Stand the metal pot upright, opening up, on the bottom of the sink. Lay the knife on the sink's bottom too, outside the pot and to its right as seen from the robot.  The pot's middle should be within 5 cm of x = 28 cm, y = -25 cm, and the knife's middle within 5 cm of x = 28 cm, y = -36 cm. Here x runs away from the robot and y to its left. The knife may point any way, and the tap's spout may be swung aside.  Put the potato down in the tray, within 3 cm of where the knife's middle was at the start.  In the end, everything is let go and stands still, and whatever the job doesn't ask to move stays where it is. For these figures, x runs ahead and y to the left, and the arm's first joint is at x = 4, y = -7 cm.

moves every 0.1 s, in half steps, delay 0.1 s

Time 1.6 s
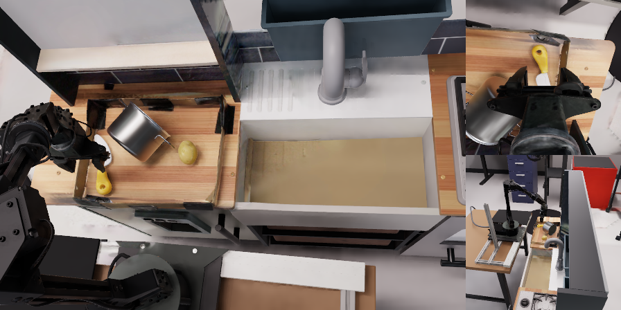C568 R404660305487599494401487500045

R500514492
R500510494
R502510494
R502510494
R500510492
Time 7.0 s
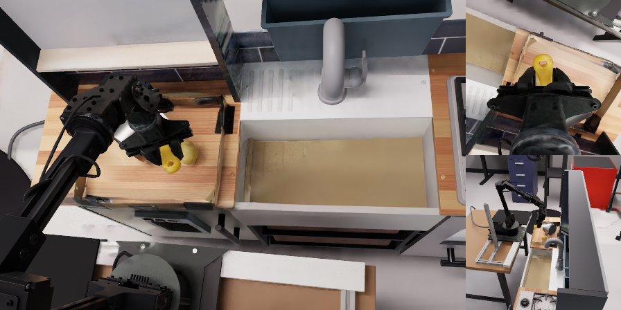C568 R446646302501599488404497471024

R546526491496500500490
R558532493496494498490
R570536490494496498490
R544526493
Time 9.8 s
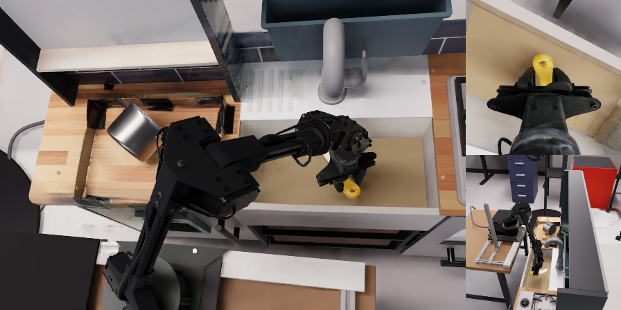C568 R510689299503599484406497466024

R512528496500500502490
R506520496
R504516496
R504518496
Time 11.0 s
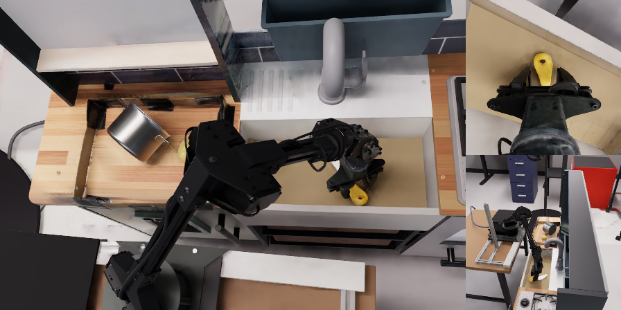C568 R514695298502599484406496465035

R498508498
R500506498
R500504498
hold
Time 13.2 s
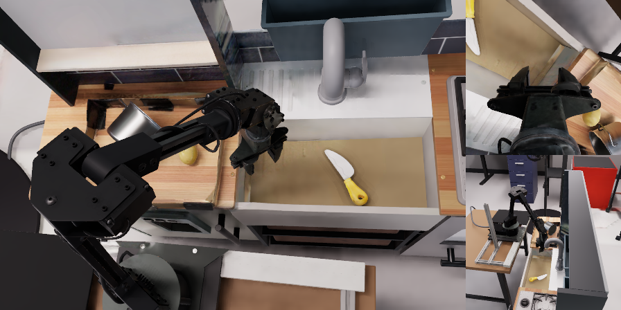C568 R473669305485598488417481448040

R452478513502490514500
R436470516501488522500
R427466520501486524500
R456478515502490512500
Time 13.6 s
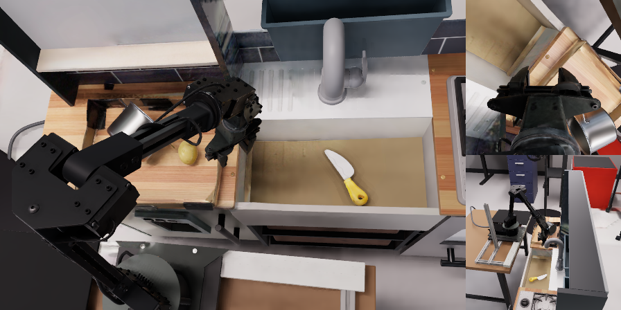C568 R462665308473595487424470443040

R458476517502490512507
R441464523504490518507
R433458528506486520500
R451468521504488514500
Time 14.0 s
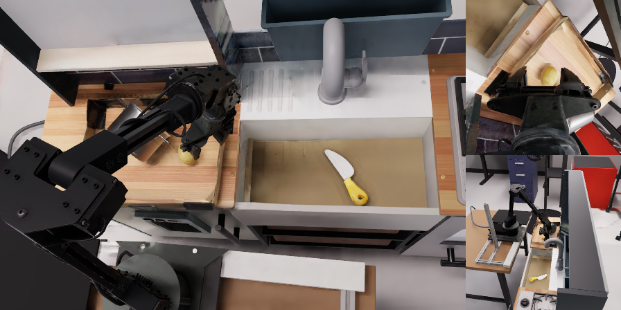C568 R452661311462591486431462438046

R439458531504488514500
R415440544504488520500
R425452538506490514500
R449474521504492504500
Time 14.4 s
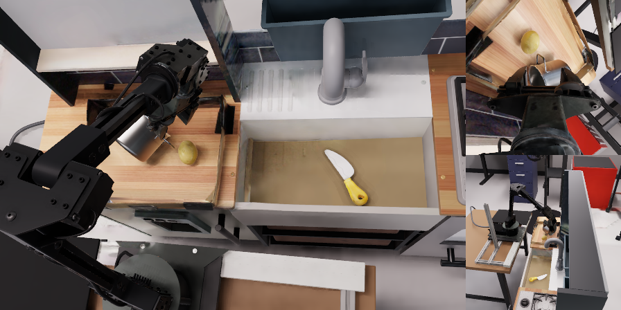C568 R440652318453587485441456432046

R466484511
R472484511
R476486509
R480486508500498504500
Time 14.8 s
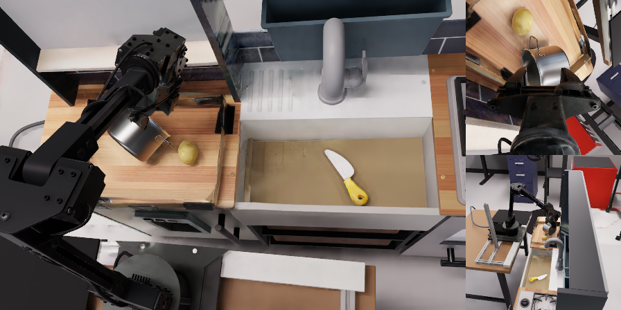C568 R434650321452587485442456431046

R480486506
R480488506
R480488506
R482490504
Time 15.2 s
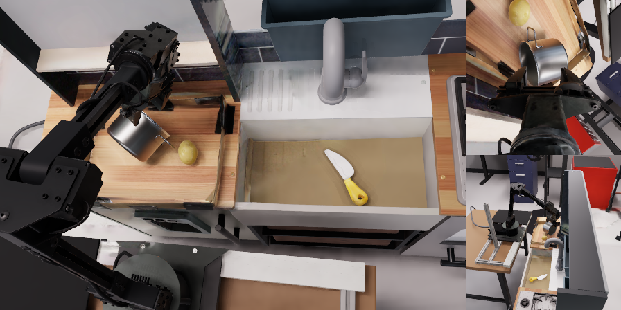C568 R431649322452586486443456431046

R488492500
R492494500
R492494500
R494494500
R492492500
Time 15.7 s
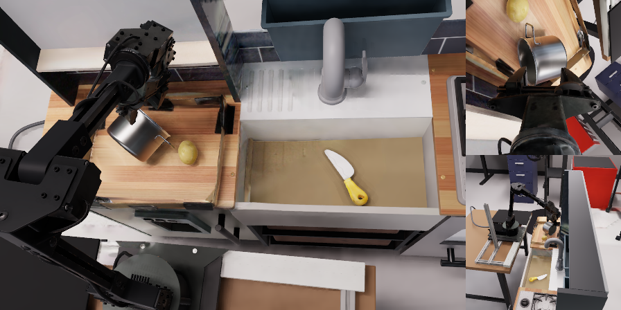C568 R430649323451586485443456430046

R496496500
R498496500
hold
hold
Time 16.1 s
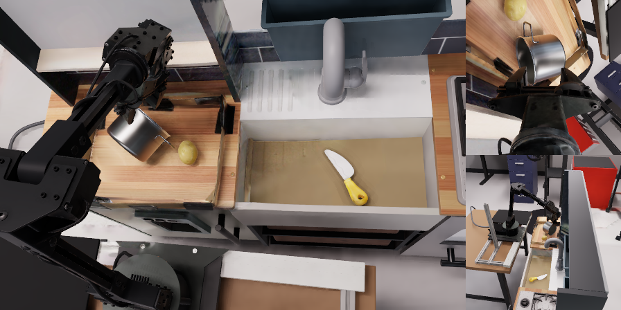C568 R430648323451586485443455431046

hold
R486524494500500500505
R474548489500500500505
R472552485
R478544483
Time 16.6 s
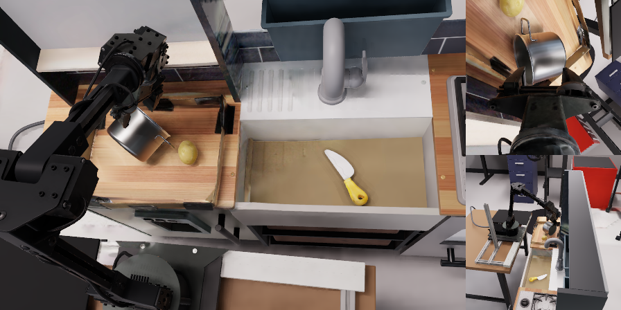C568 R426651322451586486443456430050

R490530490498498500460
R496516494498498500460
R500510496498498500463
R500512496500498498477
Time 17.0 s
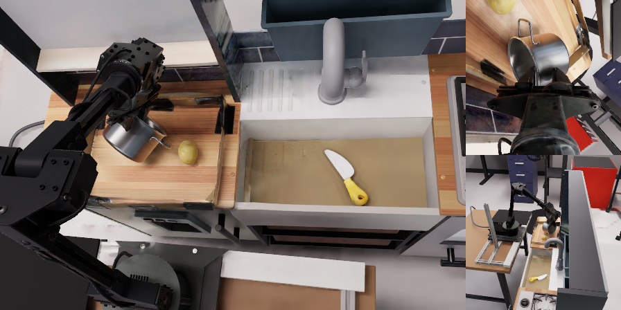C568 R424654321449585485444454431023

R502512496500498498478
R504512498500500498478
R498492492
R492472488
R484444482
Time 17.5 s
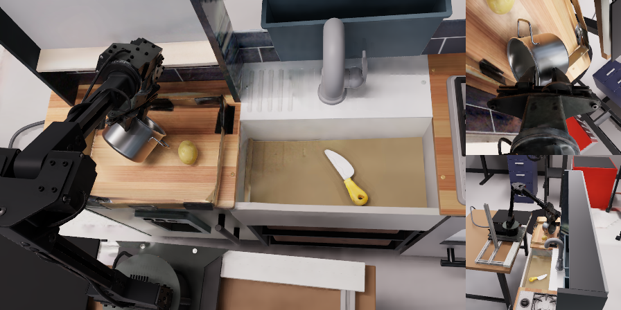C568 R423653321449585485444454431020

R481426478500500498483
R488448486502500500491
R492472494504498500491
R498488496500500500491
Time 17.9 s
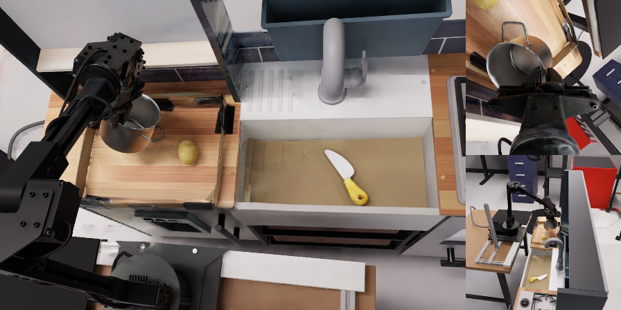C568 R421646318451586486443456430009

R498488496
R500488496
R498488496
R500492496
R500496498
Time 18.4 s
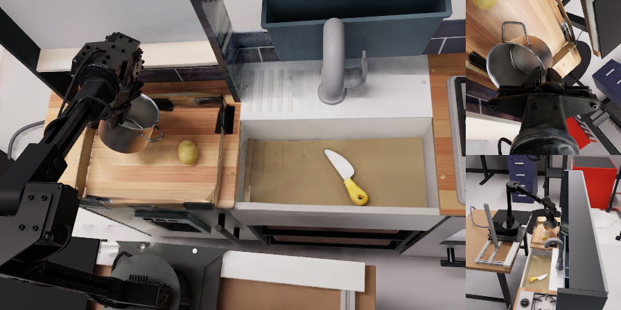C568 R421645318450586486443456430009

hold
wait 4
R524486489500498496491
R551474477502496492491
R559470477506498492491
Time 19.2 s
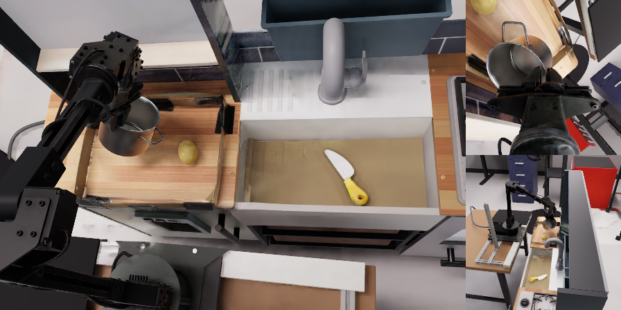C568 R423643316453587483444456429009

R566480482510498488491
R572490482510496484491
R575494480508496482491
R573500478506496482491
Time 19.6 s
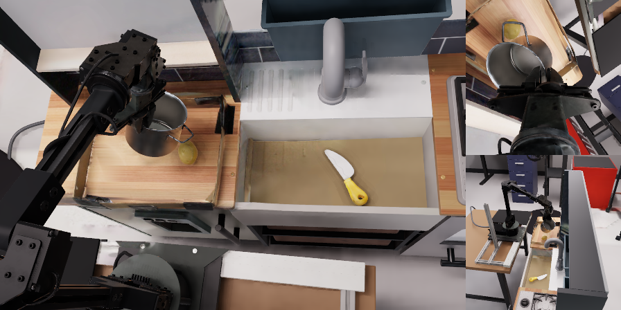C568 R436639312463592488443467425009

R573508478508496480491
R573510480508494480491
R572518482508496480491
R572526484510496480491
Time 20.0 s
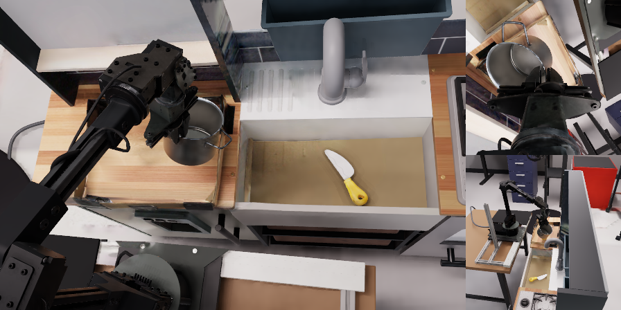C568 R450640307476597489444477420009

R571528480508494480491
R565536480508496482491
R560544481508496484491
R558548481506496484491
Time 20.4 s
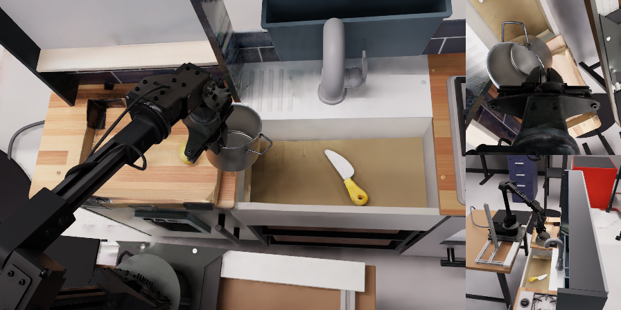C568 R464646304491599496446491417009

R550556483504498488491
R542566483502500494491
R538570485500498496491
R530576487
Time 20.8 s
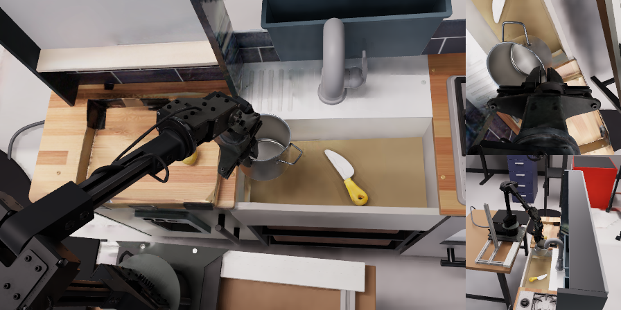C568 R473657302500600500447500415009

R520578490500500502491
R514572490
R508548492
R504542494
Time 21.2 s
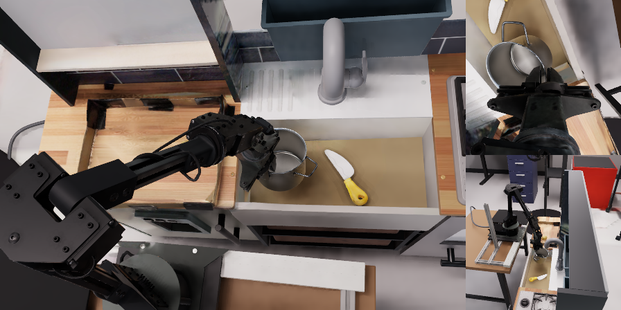C568 R478670300500600500447500415009

R504542498
R500540496
R500534496502500502491
R500528496
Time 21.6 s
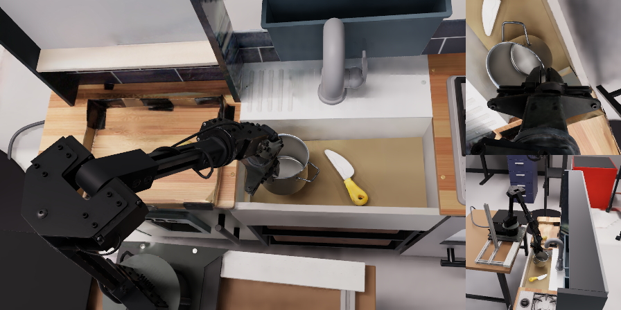C568 R478676301501600501447501415009

R502522496
R500522498
R500522500
R498522498
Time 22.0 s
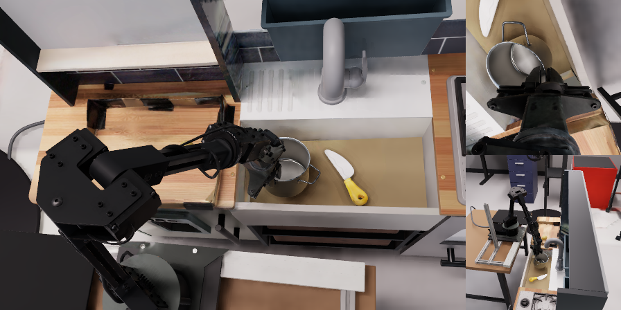C568 R479680300501600501448501415009

R498520498
R498514500500500500519
R498510498500502500519
R498508498500500500514
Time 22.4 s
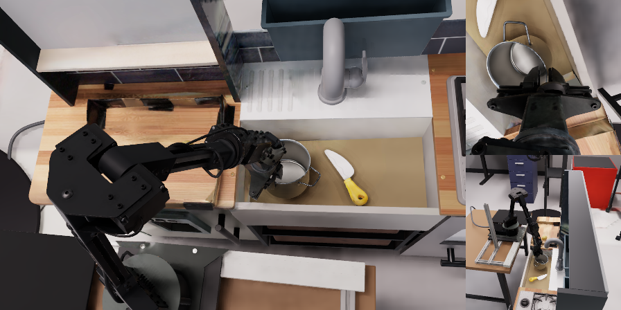C568 R479682301501600501448502415019

R498506498
R498508498
R498508498
R498506496
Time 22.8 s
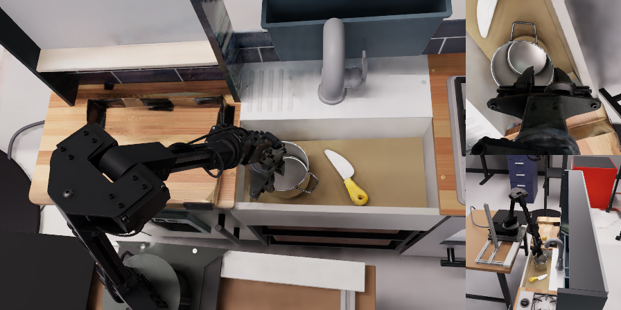C568 R479682301501600501448502415027

hold
hold
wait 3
R500462502
R498422504
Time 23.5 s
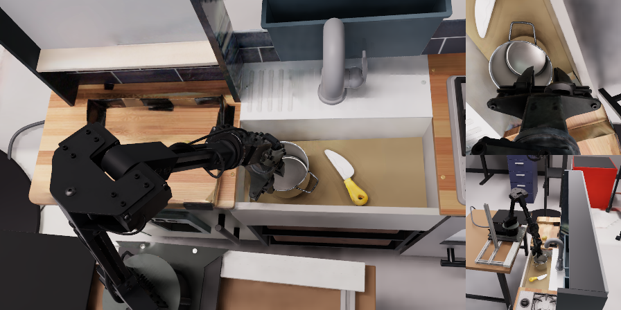C568 R478682300501600501448501415027

R472408517
R447410529
R435434534504496498509
R431456532504494498509
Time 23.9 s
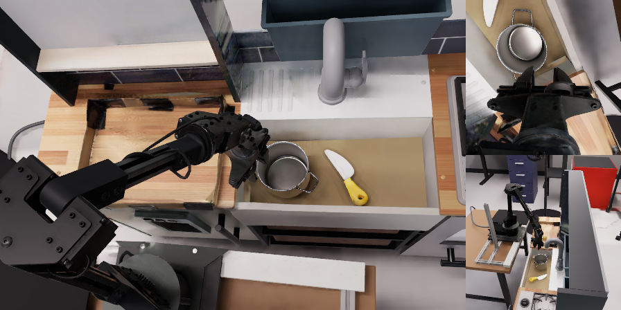C568 R472667303501600501446501416029

R431466528502496500505
R456478515
R456482517500496500511
R445478521500500500511
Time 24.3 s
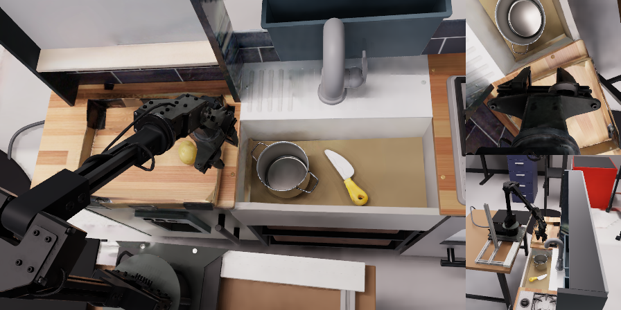C568 R461662307501600502447502415037

R441478521502494500506
R454480519
R462490517502498502506
R468500515502498502506
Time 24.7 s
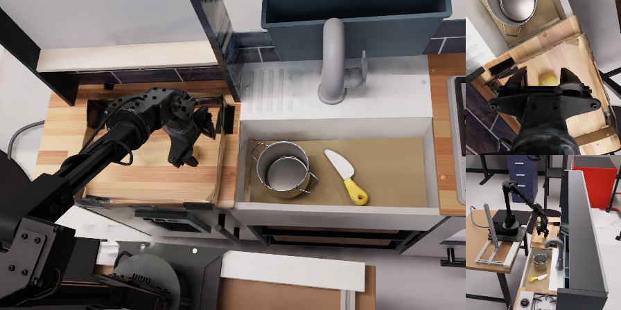C568 R451660309501600500447501415046

R476502513
R480500512
R482500512
R482502512
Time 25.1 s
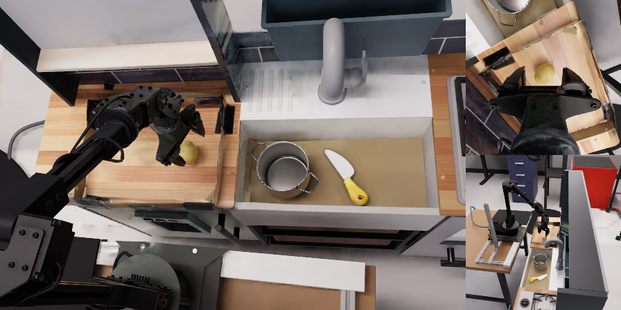C568 R447660310500600500448500415050

R484504510
R486502512
R486502512
R490500510
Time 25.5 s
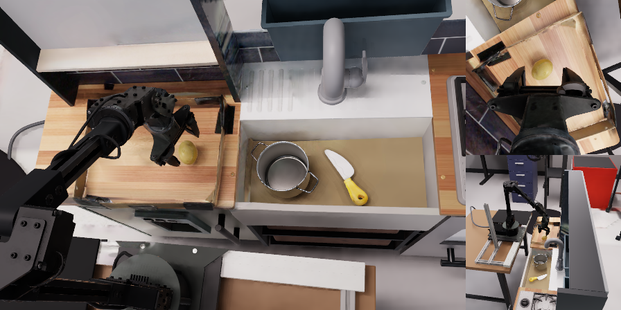C568 R444662311500600499448499415050

R496496510
R498496508
R498496508
R498494508
R498494508
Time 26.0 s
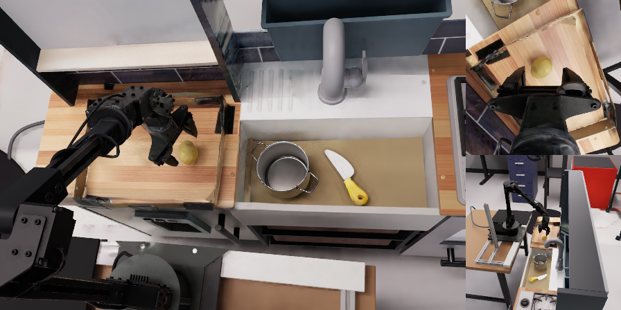C568 R444662311500600499448499414050

R498496506
hold
hold
hold
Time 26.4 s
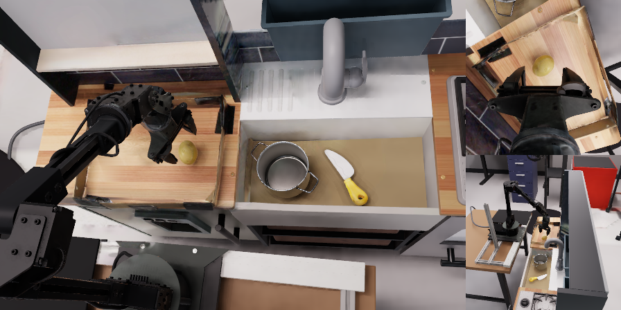C568 R443661312500600500448500415050

hold
R502530498
R502560496
R502552492
R500546482492500500500
R502542488
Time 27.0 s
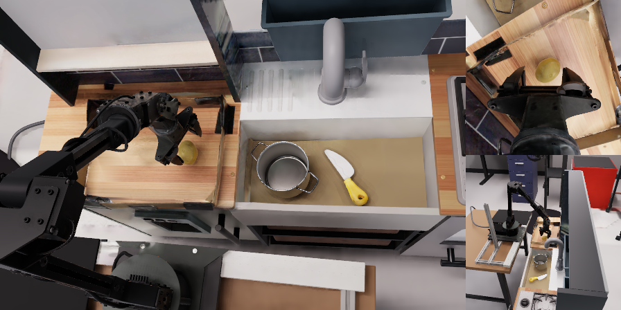C568 R444669314500600503448503415050

R500530486496500500461
R500514486496500500461
R500504492498500500473
R500504492498500500473
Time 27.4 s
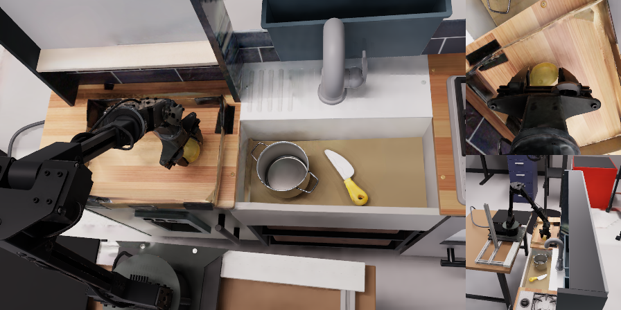C568 R444673314500600502447502415040

R500504492498500500473
R500484492
R500462494
R500438496
R502416504
R504442508
